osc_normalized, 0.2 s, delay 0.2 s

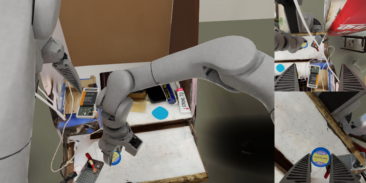R 390 133 79, 8 11 -99, -82 57 0, 54. L 430 265 403, -2 -3 -100, -4 100 -3, 119. Camera -64 49 906, 69 -2 -73, -5 -100 -2

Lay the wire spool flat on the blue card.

[-0.003, 0.003, 0.001, 0.000, 0.000, 0.000, 0.16, 0.000, 0.000, 0.000, 0.000, 0.000, 0.000, -0.98]
